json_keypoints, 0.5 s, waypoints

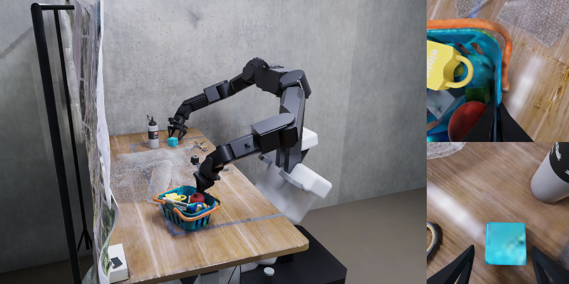R 415 -468 46, 45 36 -82, 61 -79 -2, 69. L 523 355 103, 28 -37 -89, -90 -41 -12, 5. Camera 947 1686 824, -32 -88 -34, -94 34 0
{"right": {"points": [361.8, -511.3, 144.0, 388.2, -433.2, 46.2, 442.2, -503.5, 44.8]}, "left": {"points": [489.0, 399.8, 209.3, 511.5, 350.4, 101.5, 533.8, 360.5, 104.4]}}

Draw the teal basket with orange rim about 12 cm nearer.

{"right": {"points": [324.1, -513.9, 199.6, 350.1, -436.5, 100.9, 405.4, -507.1, 100.8]}, "left": {"points": [448.0, 409.8, 209.3, 471.4, 360.9, 101.7, 489.6, 369.0, 103.9]}}
